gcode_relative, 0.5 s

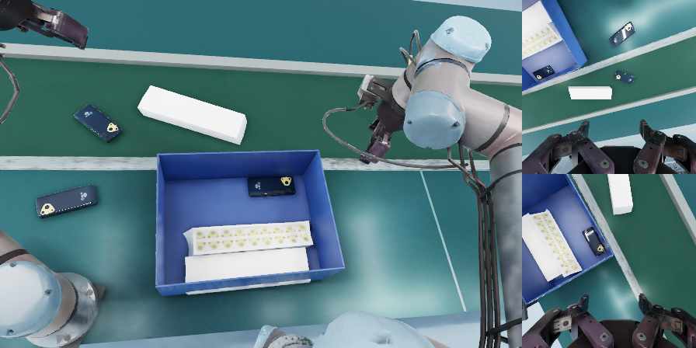R 496 -232 257, 1 0 -100, 99 -13 1, 87. L 375 366 430, 51 0 -86, -1 100 0, 87. Camera 22 -3 862, 47 -2 -88, 26 -95 16

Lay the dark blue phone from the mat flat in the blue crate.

T1 G91 G1 X6.1 Y-28.5 Z20.4 A0.0 B0.1 C-2.7 S87.4
T2 G91 G1 X0.0 Y0.0 Z0.0 A0.0 B0.0 C0.0 S87.3
